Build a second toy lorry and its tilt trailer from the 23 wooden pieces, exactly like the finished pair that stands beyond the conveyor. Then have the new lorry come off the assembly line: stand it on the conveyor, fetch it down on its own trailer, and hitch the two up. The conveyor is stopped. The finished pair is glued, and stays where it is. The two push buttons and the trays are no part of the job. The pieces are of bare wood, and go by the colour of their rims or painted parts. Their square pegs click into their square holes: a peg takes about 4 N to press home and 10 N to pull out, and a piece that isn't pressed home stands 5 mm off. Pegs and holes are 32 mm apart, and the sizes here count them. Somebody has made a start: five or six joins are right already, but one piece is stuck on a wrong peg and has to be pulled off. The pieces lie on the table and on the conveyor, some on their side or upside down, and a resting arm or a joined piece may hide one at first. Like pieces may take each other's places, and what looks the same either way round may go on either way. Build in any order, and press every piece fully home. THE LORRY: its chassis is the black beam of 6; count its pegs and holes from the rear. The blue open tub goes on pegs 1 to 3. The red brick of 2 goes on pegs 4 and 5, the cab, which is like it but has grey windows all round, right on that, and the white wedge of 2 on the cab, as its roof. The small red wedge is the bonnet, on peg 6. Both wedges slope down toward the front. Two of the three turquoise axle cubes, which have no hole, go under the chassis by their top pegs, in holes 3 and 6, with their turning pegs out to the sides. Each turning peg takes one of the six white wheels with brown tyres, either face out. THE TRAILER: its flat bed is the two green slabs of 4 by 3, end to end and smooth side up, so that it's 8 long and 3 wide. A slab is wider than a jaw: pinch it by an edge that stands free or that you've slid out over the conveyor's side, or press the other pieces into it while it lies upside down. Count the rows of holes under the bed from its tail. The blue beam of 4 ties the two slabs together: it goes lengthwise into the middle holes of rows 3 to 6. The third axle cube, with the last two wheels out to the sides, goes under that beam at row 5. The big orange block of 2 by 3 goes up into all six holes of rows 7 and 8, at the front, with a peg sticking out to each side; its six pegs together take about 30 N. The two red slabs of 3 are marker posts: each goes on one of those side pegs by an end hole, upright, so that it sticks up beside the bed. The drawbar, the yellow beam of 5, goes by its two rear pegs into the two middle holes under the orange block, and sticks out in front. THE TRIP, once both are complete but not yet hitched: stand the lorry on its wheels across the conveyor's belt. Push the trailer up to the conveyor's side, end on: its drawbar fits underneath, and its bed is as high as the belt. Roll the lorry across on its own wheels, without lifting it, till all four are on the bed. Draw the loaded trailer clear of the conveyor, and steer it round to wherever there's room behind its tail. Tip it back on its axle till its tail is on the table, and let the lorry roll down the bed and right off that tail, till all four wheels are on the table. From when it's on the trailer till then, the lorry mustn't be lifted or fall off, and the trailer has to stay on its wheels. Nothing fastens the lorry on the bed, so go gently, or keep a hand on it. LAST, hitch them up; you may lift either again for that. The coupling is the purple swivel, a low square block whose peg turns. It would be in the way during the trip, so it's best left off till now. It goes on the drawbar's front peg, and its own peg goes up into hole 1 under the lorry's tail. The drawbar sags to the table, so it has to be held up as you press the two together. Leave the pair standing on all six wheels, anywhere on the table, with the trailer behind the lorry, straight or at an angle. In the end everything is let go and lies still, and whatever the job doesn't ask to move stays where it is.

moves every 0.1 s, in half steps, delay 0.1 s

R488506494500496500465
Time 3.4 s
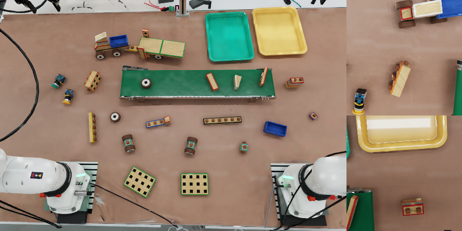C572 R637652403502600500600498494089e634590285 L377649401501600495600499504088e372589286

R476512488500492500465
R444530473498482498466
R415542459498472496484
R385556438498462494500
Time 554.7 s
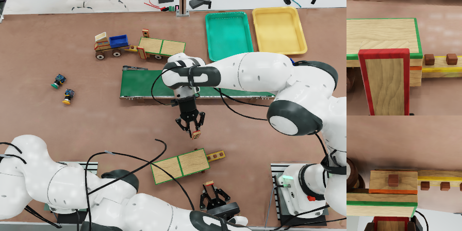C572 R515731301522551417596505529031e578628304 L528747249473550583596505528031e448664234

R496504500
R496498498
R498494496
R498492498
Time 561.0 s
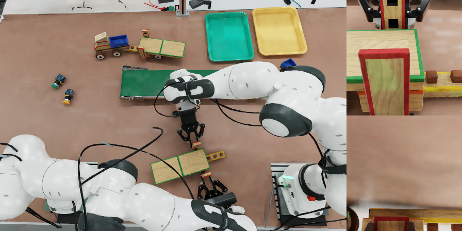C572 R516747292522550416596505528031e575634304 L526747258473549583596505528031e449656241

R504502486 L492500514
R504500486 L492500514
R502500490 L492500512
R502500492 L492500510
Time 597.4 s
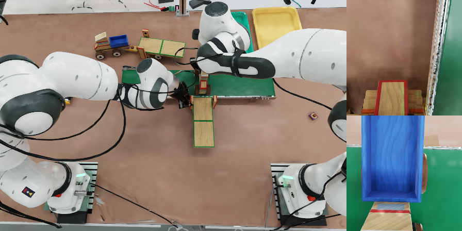C572 R526713373500600500600500500032e600600290 L512738345549587495500506600031e408608299

R503508438504502500490 L500502506
R503508430508502500490 L500502506
R503510426510504500490 L500502506
R503510424508504500490 L500502506
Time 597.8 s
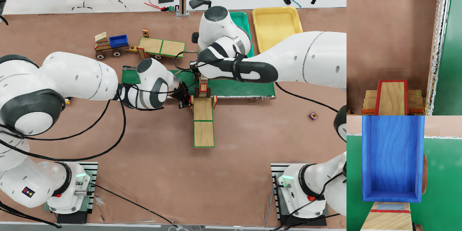C572 R526713368500600501600500500032e601598288 L512738345549587495500506600031e408608299

R505510422506504500490 L500502506
R507508428 L500502506
R507504432502504500490 L500502506
R507504432 L500502506
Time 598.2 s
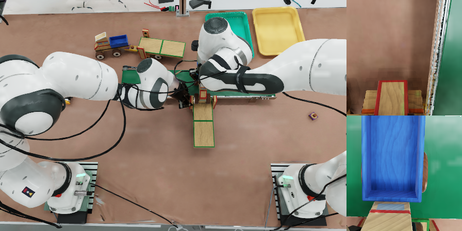C572 R525713360500600502600500500032e603595283 L512738345549587495500506600031e408608299

R507504432 L500500506
R509504432500504500490 L500500506
R509504432 L500500506
R509504432 L500500506
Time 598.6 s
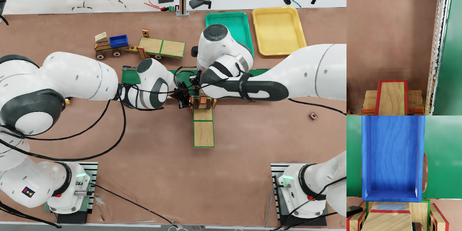C572 R525713352501600501600499500032e605593281 L512738345549587495500506600031e408608299

R509506432496504500490 L500500506
R509506432494504500490 L500500506
R509508434492504500490 L500500506
R509508432490504502490 L500500506
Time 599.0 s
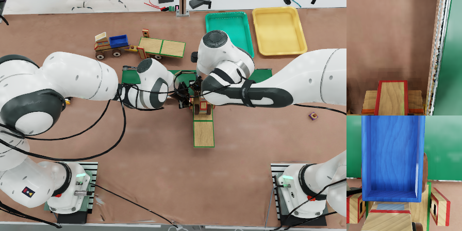C572 R525713346501600500600499501032e606592278 L512738345549587495500506600031e408608299

R509508426490506502490 L500500506
R509508420490506502490 L500500506
R509508412492504500490 L500500506
R509508412494504500490 L500500506
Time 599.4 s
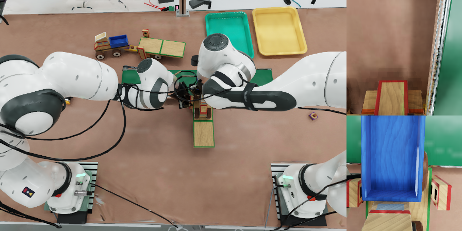C572 R525713341501600498600499501032e608591277 L512738345549587495500506600031e408608299

R509504422496506500490 L500500506
R509502430496506502490 L500500506
R511502442498506502490 L500500506
R511504452498506502490 L500500506
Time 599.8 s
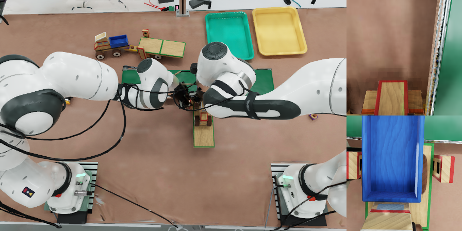C572 R525713333502600496600498501032e609590274 L512738345549587495500506600031e408608299

R511504462498506502490 L500500506
R510504468498506502490 L500500506
R510504474498506502490 L500500506
R510504474498506502490 L500500506
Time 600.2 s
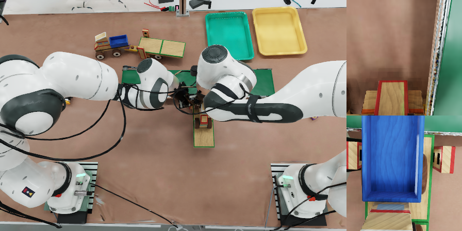C572 R525713331502600496600498501032e610589273 L512738345549587495500506600031e408608299

R510504474498506502490 L500500506
R510504476498506502490 L500500506
R508504482 L500500506
R508504492 L500500506
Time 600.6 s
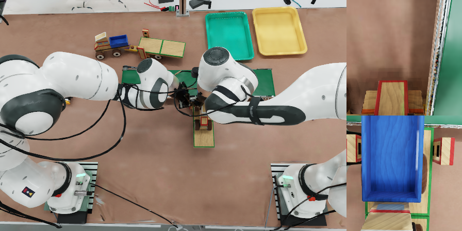C572 R525713328501600496600499500032e611589272 L512738345549587495500506600031e408608299

R508506500 L500500506
R508506504 L500500506
R506506506 L500500506
R506506502 L500500506
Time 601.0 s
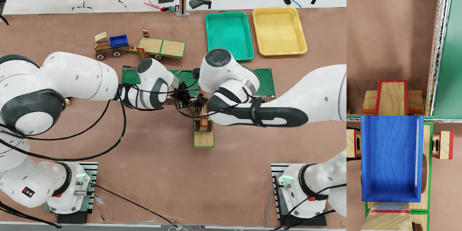C572 R525713327500600496600500498032e612588271 L512738345549587495500506600031e408608299

R506506502 L500500506
R506506502 L500500506
R506506502 L500500506
R506506502 L500500506
R506506502 L500500506
R506506502 L500500506
R504506500 L500500504
R504506496 L500500500
R502506488 L498500490
R502506480 L498500480
R500506466 L498500466
R501506456 L499500454
R501506452500502500490 L499500442500502500490
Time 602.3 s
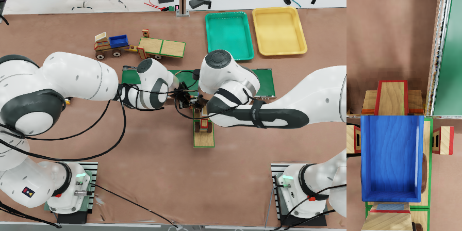C572 R525713325500600495600500498032e612588271 L512738345549587496500505600031e408608299

R501506452 L499500432498504500490
R501506454500506500490 L499500428496510502490
R499508458500510500490 L499500430498514502490
R497506462502516500490 L499500434498520502490
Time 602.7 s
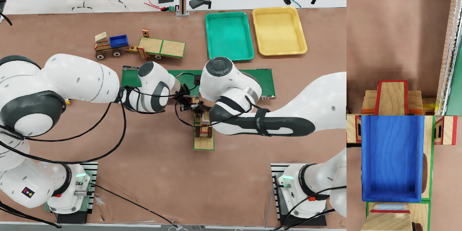C572 R526713319500600495600499495032e614587268 L514738342549587496502504600031e409608299

R496506464502518500490 L499500438498524502490
R494506466502520500490 L499500440498528502490
R494506468500522500490 L501500442498532502490
R494506470500522500490 L501500444496532502490
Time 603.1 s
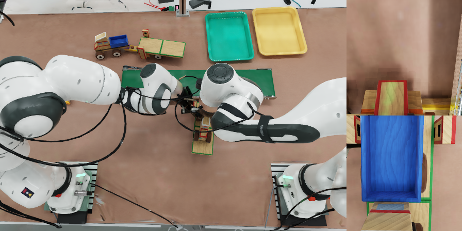C572 R525713315500600496599499485032e616587266 L516738338549587493509503600031e409608298

R494506470500524500490 L501500446496534502490
R494506472502524500490 L501500448496534502490
R494506472502524500490 L501500448496534502490
R494506472500522500490 L501502448496534502490
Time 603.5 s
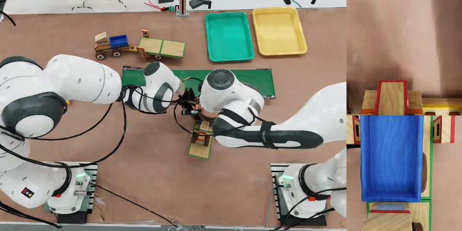C572 R525713310499600496596500473032e617586265 L518738335547587488521502598031e410608299

R492506474500522500490 L501502446496534502490
R492506474500522500490 L501502446496534502490
R490506474500524500490 L501502446496534502490
R490506472502524500490 L499502444496534502490
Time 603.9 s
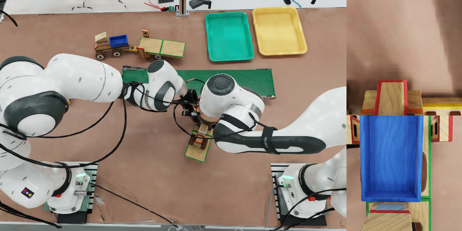C572 R524713307498600496592500461032e618586264 L519738333545588483532502595031e410609299

R490506472502522498490 L499502444496534502490
R488506472500522498490 L497502442496534502490
R488506474500522498490 L497502444494536502490
R488506474500522498490 L495502444494536500490
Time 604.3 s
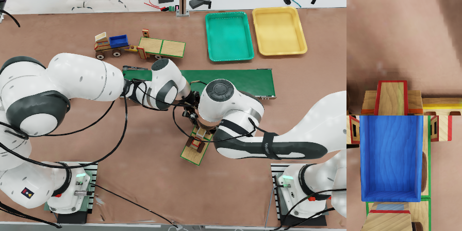C572 R522713303498600497587500450032e618586263 L521737330542588478544502590031e411610300

R488506474500522498490 L495502444494536500490
R488506474500522498490 L495502442496536500490
R486506472500522498490 L493502442496536502490
R484506472500522498490 L491502440496536502490
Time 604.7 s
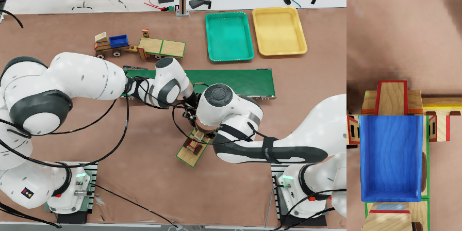C572 R520713300497600497580500439032e618586263 L522738327539588473554502584031e411611300

R482506472500522498490 L491502440494536502490
R482506474500522496490 L489502440494536500490
R480506474500520496490 L489502440494536500490
R480506478502518496490 L489502442494534500490
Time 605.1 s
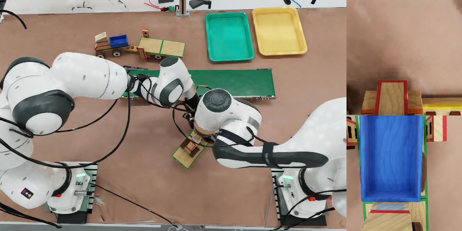C572 R519713297497600497571500430032e617586262 L522738324535588469564502577031e412612301

R478506480502516496490 L487502444496532502490
R480506484502512496490 L487502448496528502490
R482506490502508496490 L487502452496524500490
R484506494 L485502458494520500490
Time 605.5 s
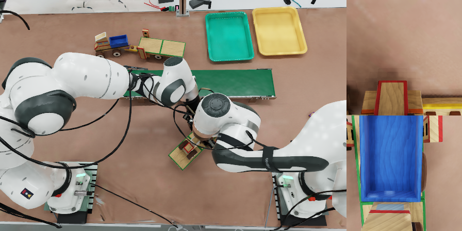C572 R517713294496600497564500423032e617586262 L523737321532588466571502571031e413613301

R484506496 L485502460494516500490
R486506496 L485502460494516500490
R486506496 L485502460494514500490
R486506500 L486502466496512500490
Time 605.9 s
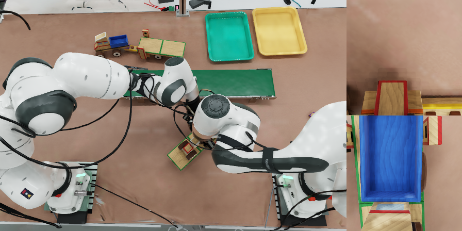C572 R517713293496600498562500422032e617586262 L523738319531588464573502568031e413613301

R488506504 L488500472496508500490
R490506506 L490500478
R494506508 L490500482
R498506510 L492500484
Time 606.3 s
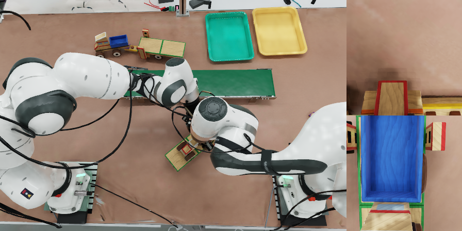C572 R516713292497600498562500422032e616586262 L522738317529588462576503565031e413613301

R498506510 L494498488
R498506510 L498498492
R498506510 L500496496
R498504508 L500496496
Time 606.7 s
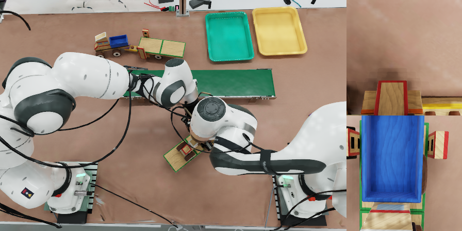C572 R515713293498600498563500422032e616586262 L521738316529587461577503564031e413613301

R498504508 L500496496
R500504508 L500496496
R500504508 L500496496
R500504508 L500496498
R498504508 L500496498
R498504508 L500496498
R498504508 L500496498
R498504508 L500496498
R498504506 L500496496
R496504504502498498490 L498496496502498498490
R492504498504498494490 L496492496506498494490
R486504494506500490490 L496490496508500490490
R478504486508500488490 L494486498512498486490
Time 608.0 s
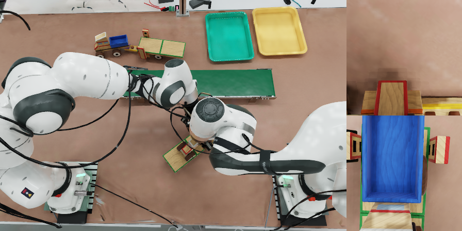C572 R516713293499600500563500422032e615586262 L521738316529587461577502563031e412612301

R472504482510500486490 L490484496514498482490
R470504480512500484490 L488482496516496480490
R468506478512500482490 L486482496516496480490
R468508480512500480490 L484480496516496480490
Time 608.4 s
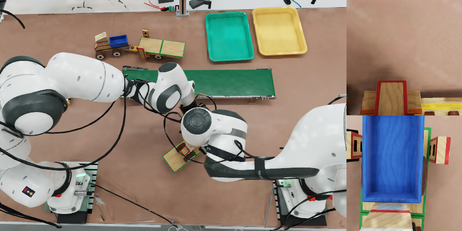C572 R513713290507600506563500422032e611588263 L520736315536587466578492562031e409609300

R468508480512500480490 L484482496516496480490
R468510482512500480490 L482482496516496482490
R470512482512502482490 L482482496516496482490
R470512482512502482490 L482484496516498482490
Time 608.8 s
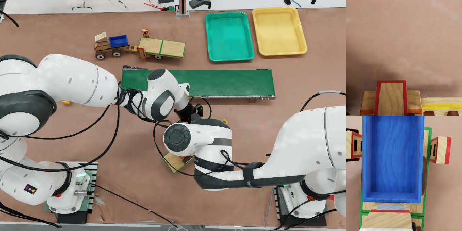C572 R509713287516598513563500423032e604590264 L519734313545585473576479562031e405605299

R472514484512502482490 L482484496516498482490
R474514486510502482490 L482486496514498484490
R476514488510502484490 L482488496514498486490
R482512492506502488490 L486490498510498490490
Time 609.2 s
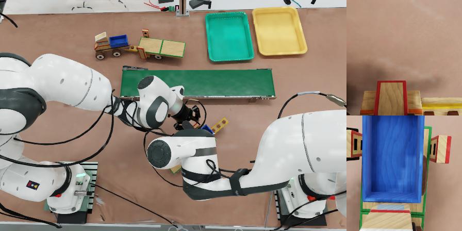C572 R506714284525595520564500423032e596593265 L517732312553582479573467560031e401604299

R486510496504502492490 L490494502506498492490
R494508502502504494490 L494498504
R500506506 L498500508
R502506508 L500500510
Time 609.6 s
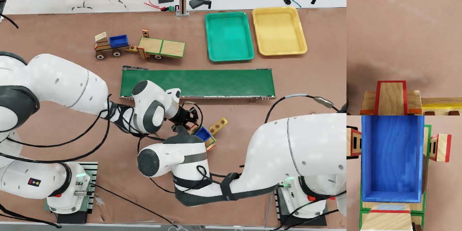C572 R503715282529593523563499423032e591596265 L515731311556581482572463558031e399603300

R504506510 L500500510
R506506510 L502500510
R506504510 L502500510
R506504510 L502500510
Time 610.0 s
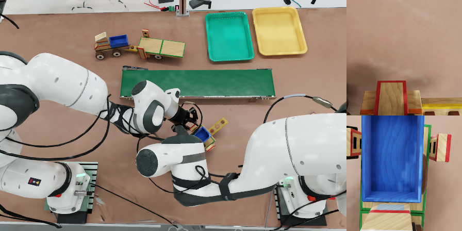C572 R503715282529593523563499423032e591596265 L515731311557581482572462558031e398603301

R506504510 L502500510
R506504510 L502500510
R506504508 L502500510
R506504508 L502500510
R504504508 L502500508
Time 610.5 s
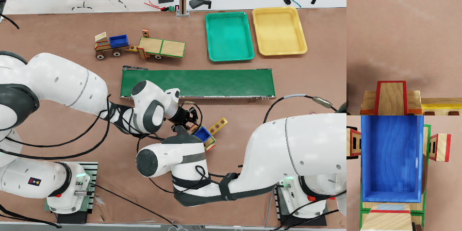C572 R503715282529593523563499423032e591596265 L515731311557580482572462559031e398604301

R504504508 L502500508
R504504508 L500500506
R504502508
R504502508
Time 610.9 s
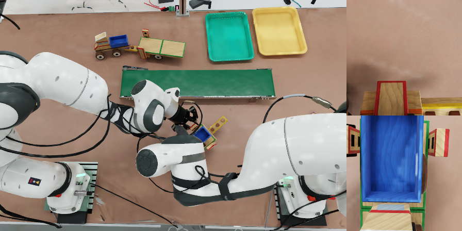C572 R503716283530593523563499423032e590597265 L516731312557580483571462559031e398604302

R504500508
R504500508
R504500508
R504500508
R504500506
R504500506
R504500506
R504500506 L498498498
R504500506 L498498498
R504500506 L496498496502500498490
R504500506 L496498496
R502502504 L494496496504500496490
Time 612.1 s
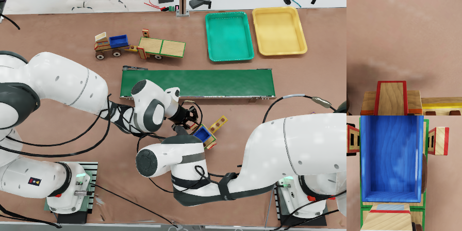C572 R503716283530593523563499423032e590597265 L516731312557580483571462559031e398604302

R500504500500500500490 L494496496
R492508494 L494496496
R482512486502500500490 L494498494
R472518476 L494498494
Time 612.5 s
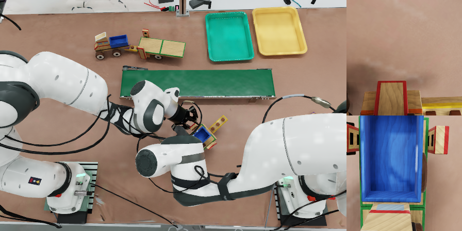C572 R503716282530593523563499423032e589597265 L516731312558580484571460559031e398604303

R462522469 L496498496
R456526465 L496498496
R456526463 L500500494
R458526463 L502500494
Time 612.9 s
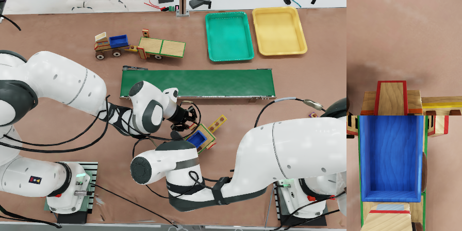C572 R498719278529593524563500423032e585600264 L515730312559580485570460559031e397604303

R460526465e454534481 L502500494
R460526465e456534477 L504500494
R460526465 L504500494
R460528465500500496490 L504500494
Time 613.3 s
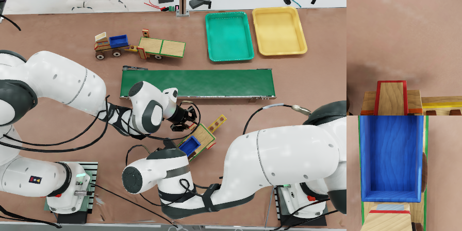C572 R492722273529592525564501423032e580604263 L515730312559580485570459559031e397604303

R460528467500502494490 L504500494
R464528470500502492490 L502500494
R464528472500502492490 L502500496
R468524474498502496490 L502502496
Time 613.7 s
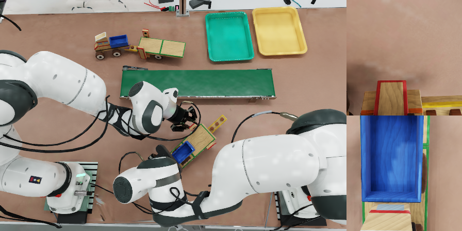C572 R486725269530592526564501423032e574609260 L515730312559579485570459558031e397604303

R472520476496502500490e474526476 L502502496
R474514478492502506490e490508478 L502502496
R476508478488502512490
R470510474484500516490
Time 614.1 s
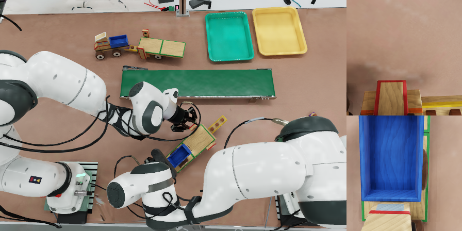C572 R483727266531591526563501423032e570613258 L515730311559579485570459558031e397604303

R466512470480498520490
R468512470478498522490 L500500504
R470514472478498524490 L500500506
R476514474478498524490 L500500506
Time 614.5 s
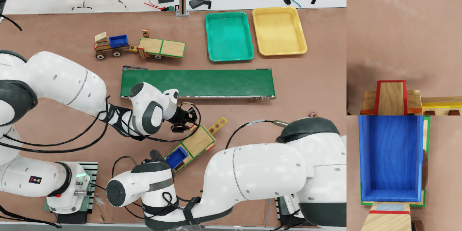C572 R478728263525594521563501422032e570613258 L515730311559579484571459558031e397604303

R478516476478498522490 L502500506
R482514478478498522490e522478500 L502500506
R486514480478496520490e522478500 L502500506
R494514484480496520490 L502500506
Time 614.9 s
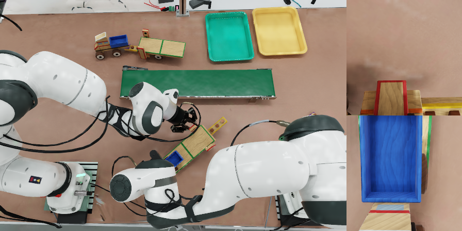C572 R473729259516598513562500422032e572611258 L515730311559579484571459558031e397604303

R502512488482496520490 L502498506
R508512492484496518490 L502498506
R510508496484498518490 L502498506
R500500500500500500490 L500500500
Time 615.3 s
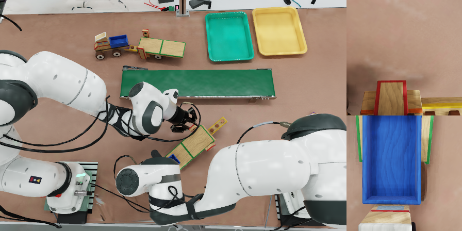C572 R471732258509599508563500422032e572610259 L515731311559579484571459558031e397604303

hold
hold
hold
hold
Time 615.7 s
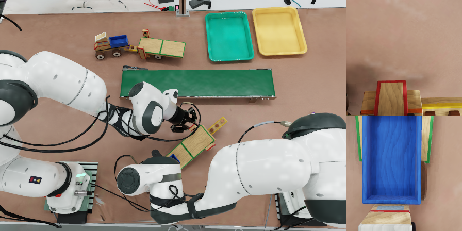C572 R471732258509599507563500422032e573610259 L515731311559579484571460558031e397604303

R494502490492498508490 L502500502
R492506482484496518490 L504498504
R480506472484496518490 L504498504
R472506466486496516490 L504498504
R469506462488498510490 L504498504
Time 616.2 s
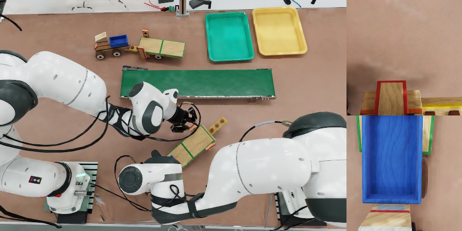C572 R469732256505600505563501422032e573610259 L515731311559579484571460558031e397604303

R459506453490498508490 L504498504
R449506447490498506490 L504498504
R439506439490498506490 L502498504
R441506441492500506490
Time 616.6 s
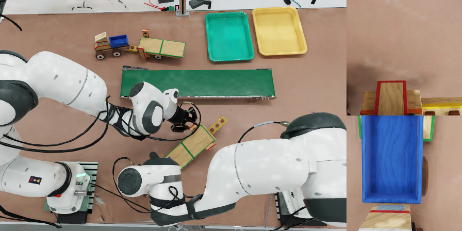C572 R466732254503600504564501423032e572611259 L515731311559579484570460558031e397605303

R447504445492500504490
R459504455492500502490
R468504464492502502490e482522478
R476504470494502502490e488516482
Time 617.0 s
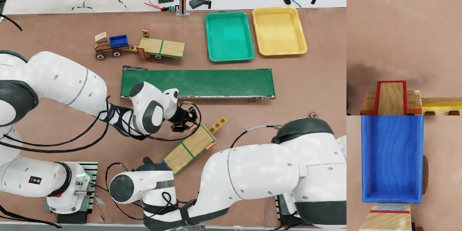C572 R460732249501600503564501423032e569615258 L515731311559579484570460558031e397605303

R482504474494500502490
R486504476494500502490
R488504478494500502490
R490504480494500502490
